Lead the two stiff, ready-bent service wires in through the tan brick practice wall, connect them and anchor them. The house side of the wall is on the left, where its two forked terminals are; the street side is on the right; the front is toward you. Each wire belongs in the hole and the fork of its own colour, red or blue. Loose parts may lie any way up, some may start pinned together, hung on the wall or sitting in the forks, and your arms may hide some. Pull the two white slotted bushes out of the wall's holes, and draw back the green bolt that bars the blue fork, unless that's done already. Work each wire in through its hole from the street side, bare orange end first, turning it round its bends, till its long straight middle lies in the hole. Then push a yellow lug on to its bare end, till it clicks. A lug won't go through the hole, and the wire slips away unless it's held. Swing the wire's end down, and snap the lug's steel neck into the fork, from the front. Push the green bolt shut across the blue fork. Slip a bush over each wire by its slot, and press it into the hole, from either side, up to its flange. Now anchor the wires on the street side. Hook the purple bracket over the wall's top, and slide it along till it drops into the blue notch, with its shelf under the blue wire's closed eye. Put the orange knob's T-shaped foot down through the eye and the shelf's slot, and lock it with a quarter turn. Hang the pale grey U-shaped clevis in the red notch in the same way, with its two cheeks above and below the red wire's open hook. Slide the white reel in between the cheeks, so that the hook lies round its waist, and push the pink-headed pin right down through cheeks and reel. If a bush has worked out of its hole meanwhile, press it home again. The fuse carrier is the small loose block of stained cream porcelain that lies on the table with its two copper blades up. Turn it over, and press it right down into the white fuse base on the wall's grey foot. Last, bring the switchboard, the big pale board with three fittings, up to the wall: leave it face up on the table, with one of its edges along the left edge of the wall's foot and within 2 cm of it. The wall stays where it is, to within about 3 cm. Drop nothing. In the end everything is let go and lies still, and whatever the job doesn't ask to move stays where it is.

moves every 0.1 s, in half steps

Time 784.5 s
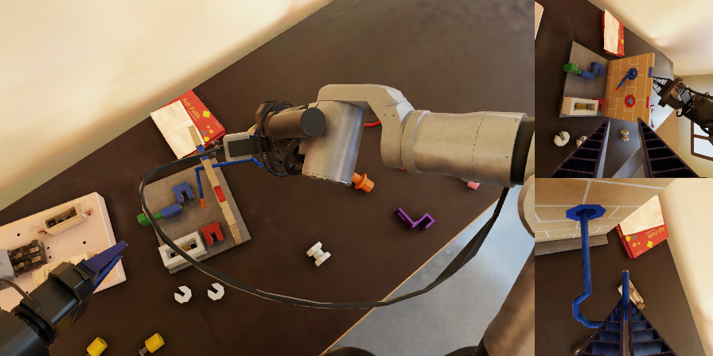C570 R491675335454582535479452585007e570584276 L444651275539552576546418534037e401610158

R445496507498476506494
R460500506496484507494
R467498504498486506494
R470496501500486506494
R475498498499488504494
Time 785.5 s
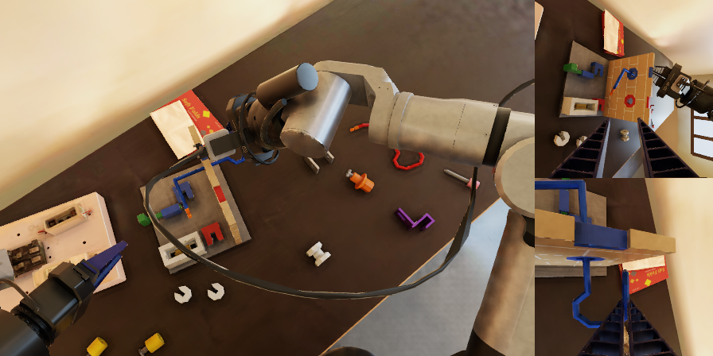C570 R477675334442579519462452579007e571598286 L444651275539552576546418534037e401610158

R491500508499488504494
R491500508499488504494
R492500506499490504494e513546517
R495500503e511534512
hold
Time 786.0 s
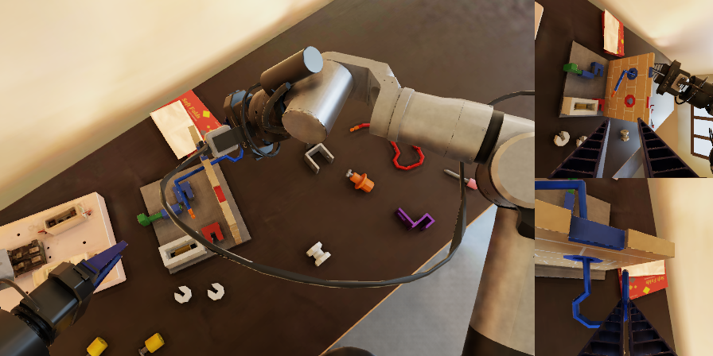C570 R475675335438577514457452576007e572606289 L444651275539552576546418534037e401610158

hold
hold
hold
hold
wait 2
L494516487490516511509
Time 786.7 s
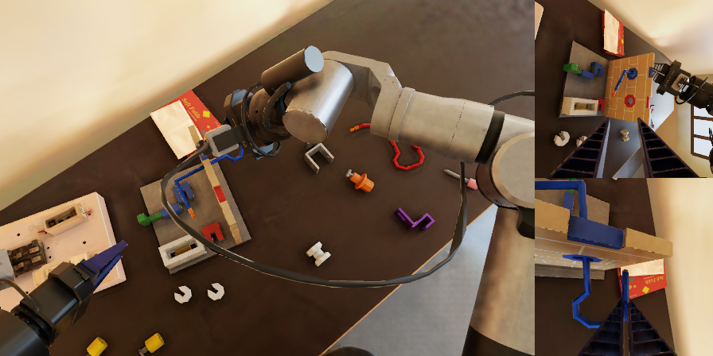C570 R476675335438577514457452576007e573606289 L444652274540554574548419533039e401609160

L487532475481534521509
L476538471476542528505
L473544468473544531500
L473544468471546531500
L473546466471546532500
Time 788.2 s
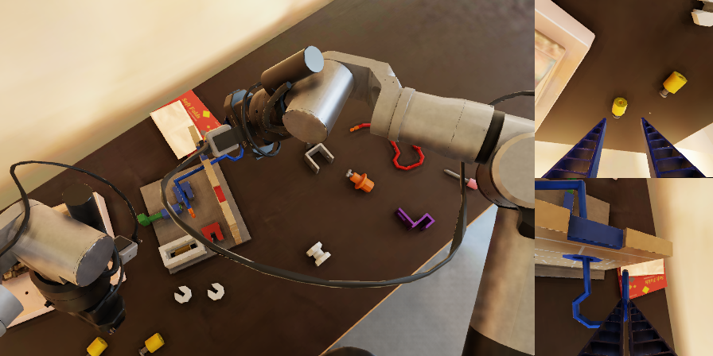C570 R476675335438577514457452576007e573606289 L426687245486594468588496452045e417593215

L480538464472542527500
L484530472478532522500
L490516484488516511500
L499506491
hold
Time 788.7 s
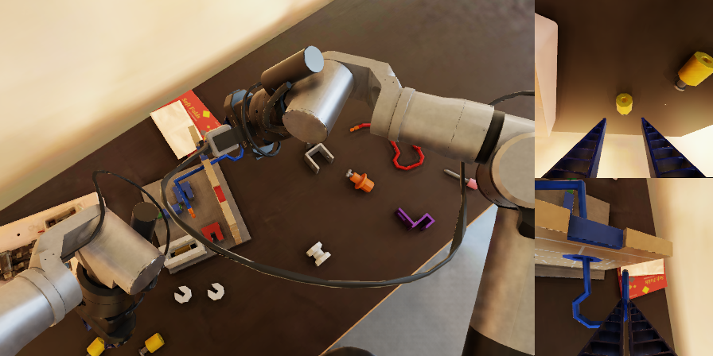C570 R476675335438577514457452576007e573606289 L424692241468586461577500437045e423595224

hold
L492516491
L486530485
L487534481
L489532482
L488530484
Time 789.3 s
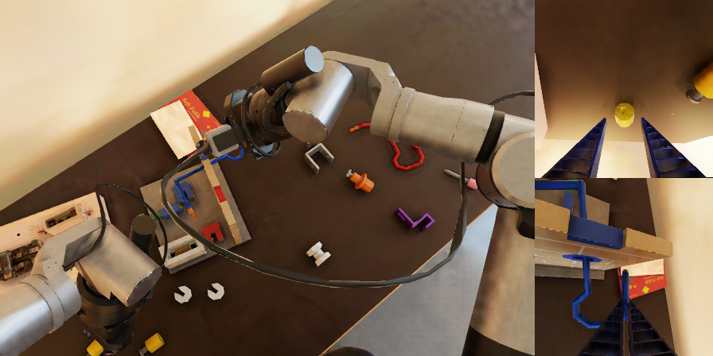C570 R476675335438577514457452576007e573606289 L421699237468586461577500437045e421598224

L490528486e480522496
L494516492e483516494
L501504496
hold
hold
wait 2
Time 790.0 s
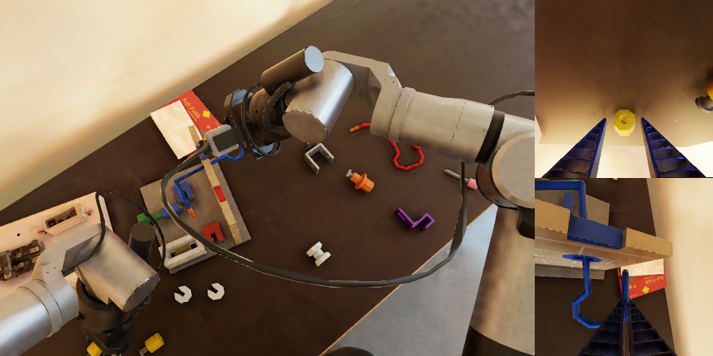C570 R476675335438577514457452576007e573606289 L420702236468586461578500437045e419601223

L500500500500502500460
L500500500500502500460
L500500500500500500470
L500500500502500501477
L500500500502500501477
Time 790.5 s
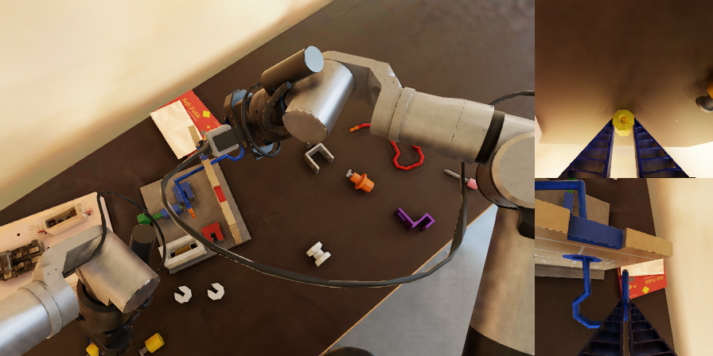C570 R476675335438577514457452576007e573606289 L420702236468586461577500436024e419601223

L501500503500500500477
hold
hold
hold
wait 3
R497504501490494492494 L500478500
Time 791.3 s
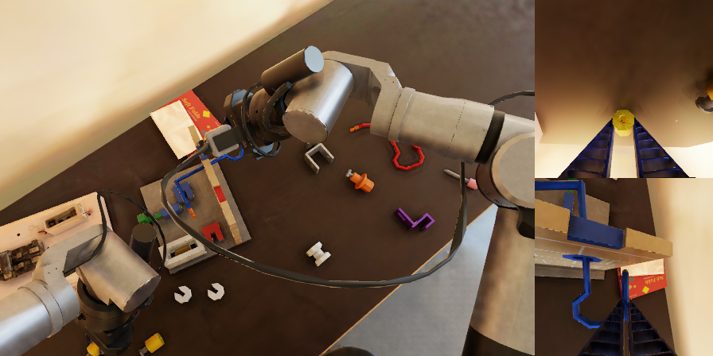C570 R476675335439578513455453576007e572607289 L420701236468586461577500436024e419600223

R496510501480488485494 L500454500
R494506504482494492494e463614524 L499450502
R502502507485500499494e480566510 L499456502
R503500505492500504494 L499476502
L501492503
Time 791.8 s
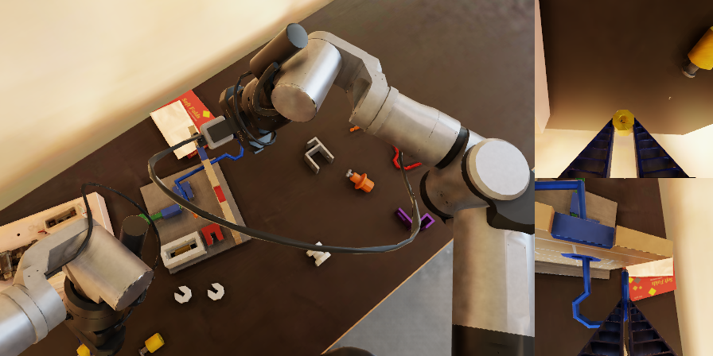C570 R475676336443582505451461578007e567624293 L420692236468586461577500436024e419595219

hold
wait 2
R500500500500500500494 L519476519506492500490e505490497
L562422554520474498490e518472495
L599382576529466495490e532458493
L586398559523476493490e527466494
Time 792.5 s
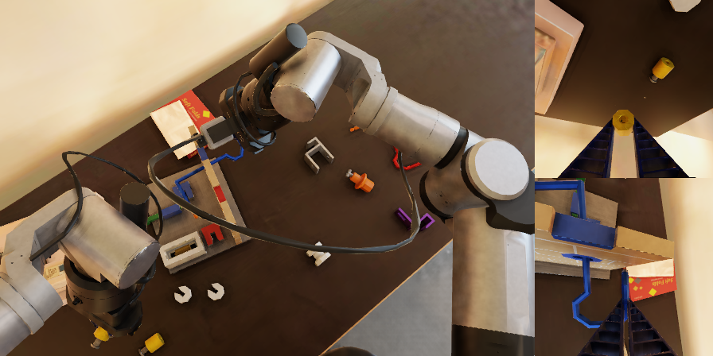C570 R475676336443582505451461578007e567624293 L434675245477592467587505452024e422591219

L538452527511490497490e513486498
L506490508
hold
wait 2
L506504508503496499490e501504504
L522512524508486496490e501510511
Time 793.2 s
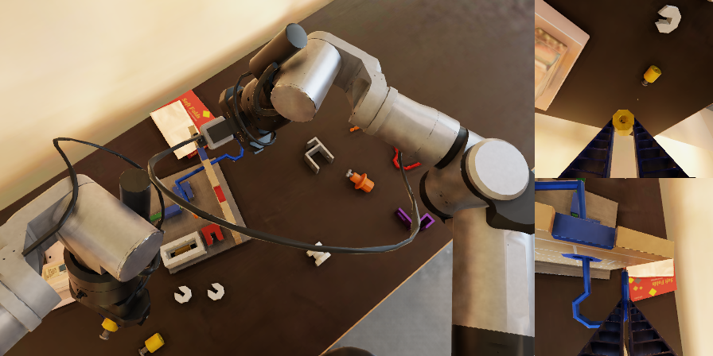C570 R475676336443582505451461578007e567624293 L438672249480593470590506457024e424590219

L541522547515474492490e501518521
L558528567519464485490e501528528
L570530584521454480490e500536532
L579530593522444478490e502542534
L582526596519440475490e502544532
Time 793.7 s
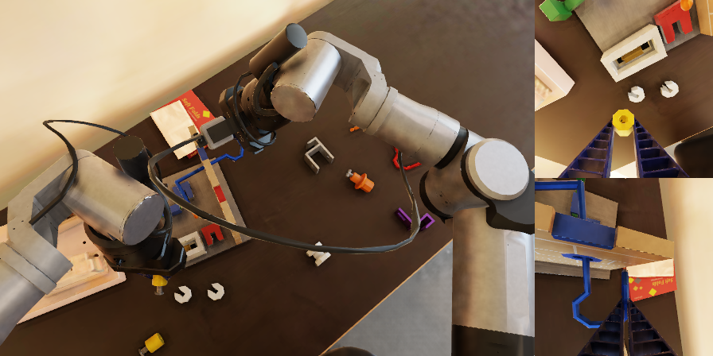C570 R475676336443582505451461578007e567624293 L455679269504599485600496498024e424598226

L577522594516442471490e501546530
L566516587511444472490e500544525
L556510575508450475490e501540521
L540506557504462480490e501532515
L522502535502478488490e501520511
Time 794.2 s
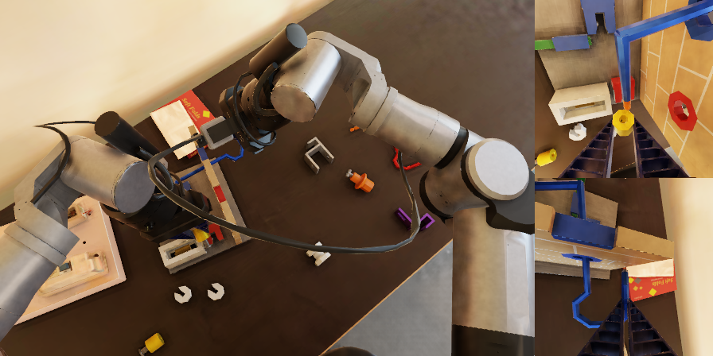C570 R475676336443582505451461578007e567624293 L470682288528596499588475539024e424607232

L510502514501492496490e503508505
L503500505
hold
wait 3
L496504505
L492506510503500503490
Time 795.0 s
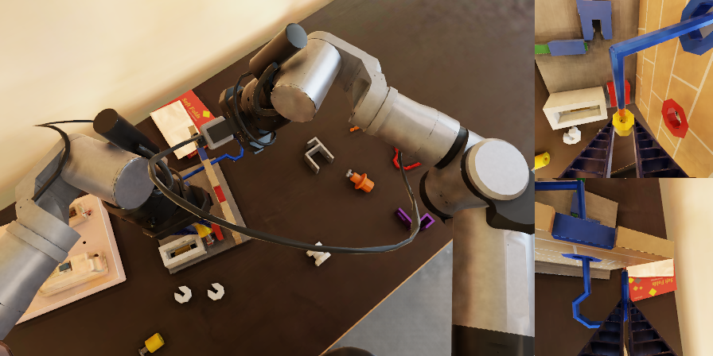C570 R475676336443582505451461578007e567624293 L470683290528596501588474540024e425608232

L489502513
L491496516
L488492517
L488492517
L488490519
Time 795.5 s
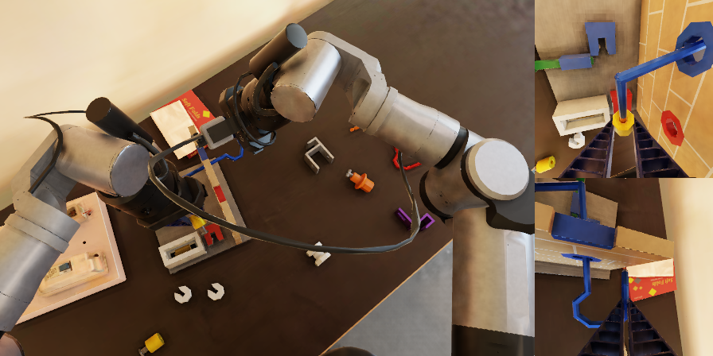C570 R475676336443582505451461578007e567624293 L467681294527596502588474540024e427609234

L490490518
L494494513
L493494515
R499502496 L493492517
R499502496 L494492517
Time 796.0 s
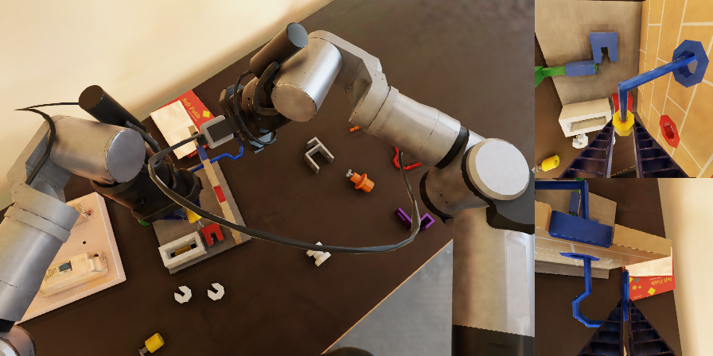C570 R475676336443582506451461578007e567624293 L465680296527596501588475540024e429609236

R499502496 L496494513
R499502496 L497496510
R499502496 L500498506
R499502496 L500498506
R499502497 L499496508
L501498504
L504500501
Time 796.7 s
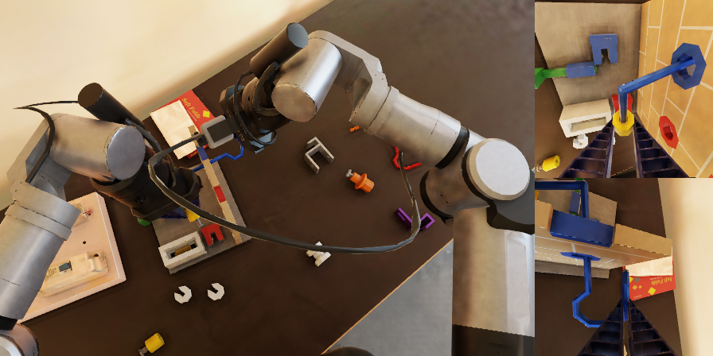C570 R475676336443582505451461578007e567624293 L465680296527596501588475540024e430610236

L505502497
L505502497
L503500499
hold
hold
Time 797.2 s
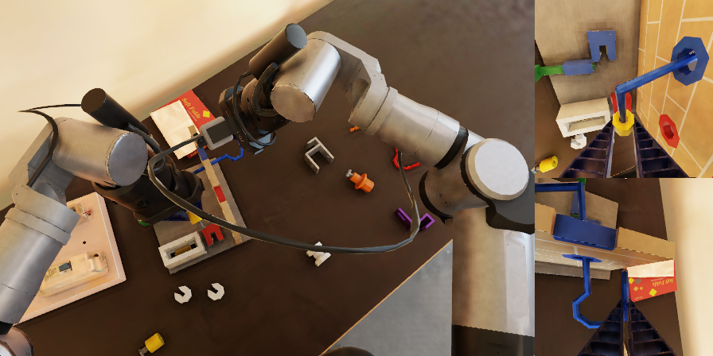C570 R475676335443582505451462578007e567624293 L466681295527596501588474540024e428609235

hold
hold
R500500500500500500516
R500500500500500500516
R500500500500500500512
hold
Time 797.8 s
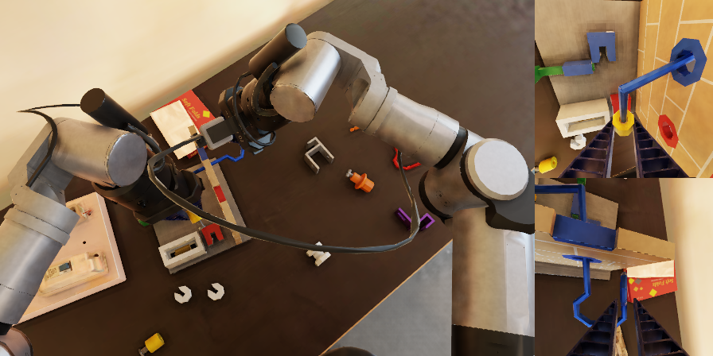C570 R475676335443582505451462578021e567623293 L466680296527596502588474540024e428609235

hold
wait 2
R515480499500502500500
R529462495497504501500
R545446479489512507500
R554442463482520511500e575452482
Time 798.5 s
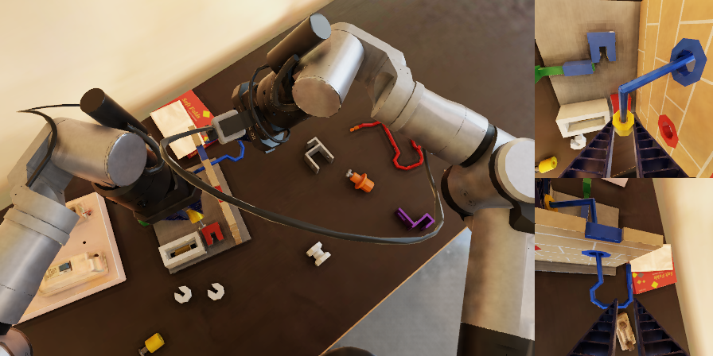C570 R482668332441580503458465584021e576619291 L466680296527596502588474540024e428609235

R563436455477522512500e585446473 L496506501511506506490
R567434448475524511500 L492514504523510514490
R567432448475526511500 L491520503527514515490
R566430446477526513500 L491524503529518514490
R567434448477526513500e580456440 L487526508532516510490
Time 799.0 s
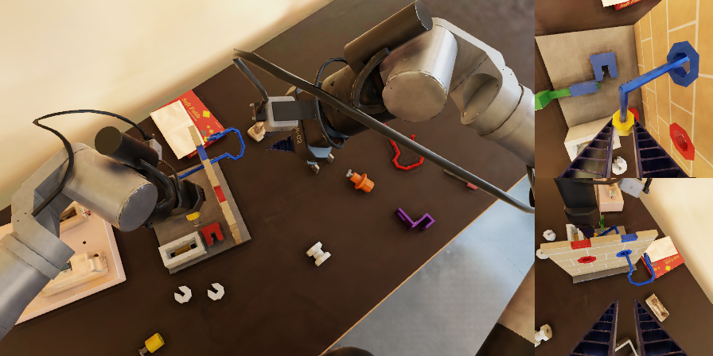C570 R500650318432573500483484597021e597609281 L463684299518596523594476525024e421605228

R564438451477524512500e571456437 L489526509531518508490
R552450462480520508500 L489528509532518506490
R540460467485516508500 L490528511532516506490
R526474479492510506500 L491524510531510508490
R514484488497506503500 L493520508530506510490
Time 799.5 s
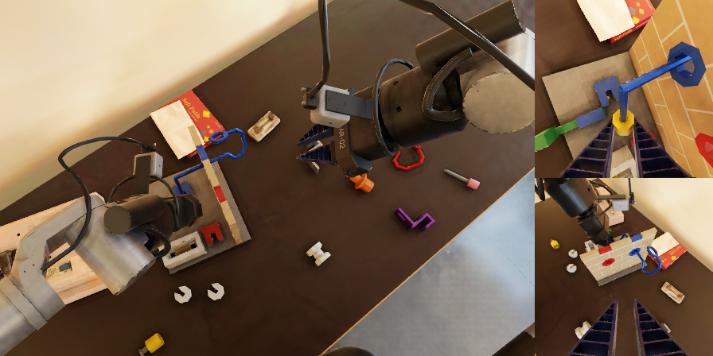C570 R510640310427568501499498600021e609603270 L460689304516585550597478506024e413605220

R506492494 L496516505530502512490
R501494498e499486491 L499512504528498511490
Re498484493 L499510502525496512490
L497512501523492514490
L502512501527492515490
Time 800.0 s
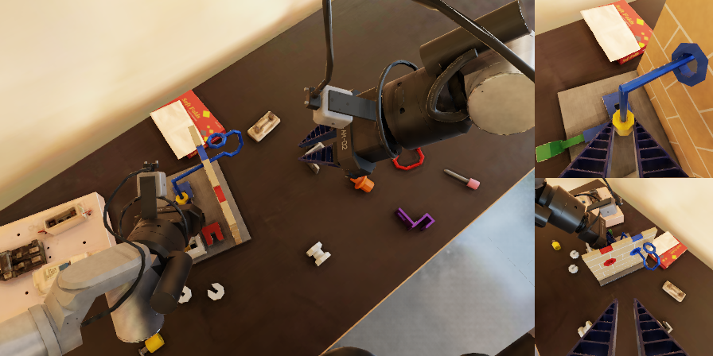C570 R511639310427568501500498600021e610601269 L457690307502569572599489508024e412608220

L505510504529492516490
L505512504525492514490
L503512505522494516490
L502510501510498509490
L504510495
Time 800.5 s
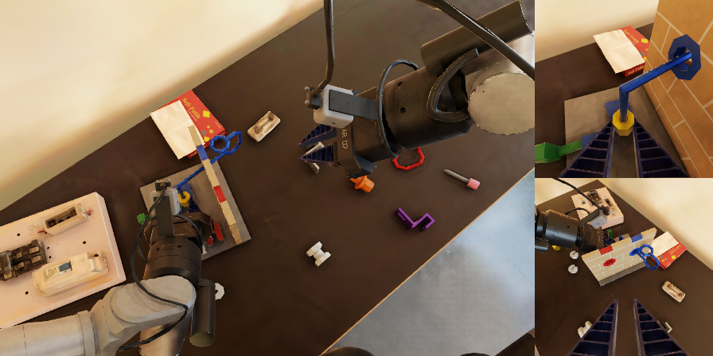C570 R511639310426568501500498600021e610601268 L457692308491555583599498512024e414617225

hold
hold
hold
L501504503502502501490
L501506504503502503490
L495510509503508503490
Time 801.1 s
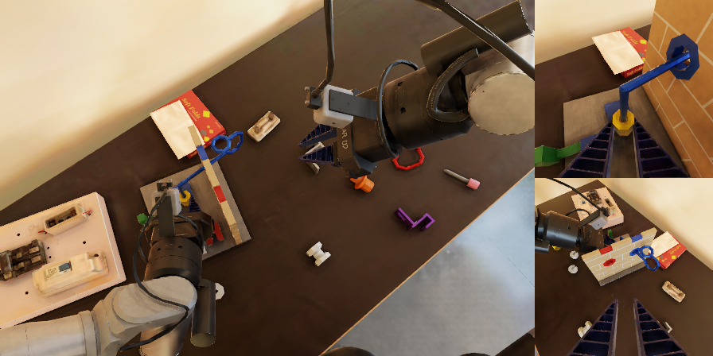C570 R511639310426568501500498600021e610601268 L458692309492553584600499510024e413618225

L493504515504516501490
L487502515502516501490
L489502513502514501490
L492500512501510503490
L492500510501508503490
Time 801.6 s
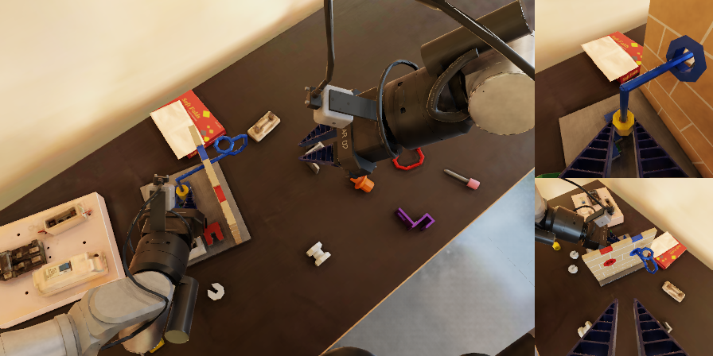C570 R511639310426568501500498600021e610601268 L456692312502551586600500497024e410618221

L492500510502508501490
L491502508502506501490
L495502503
L495500503
L495500503
L495500503
L496500499
L499500497
